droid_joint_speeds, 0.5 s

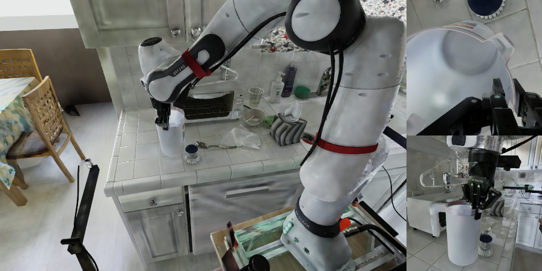R joints 15 12 23 -117 -15 132 -15, 491 344 407, 11 -5 -99, -88 46 -12, 10. Camera -216 437 925, 73 -26 -63, -34 -94 0

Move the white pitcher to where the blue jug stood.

[0.01, 0.00, -0.01, 0.00, 0.00, 0.00, 0.00, 1.00]
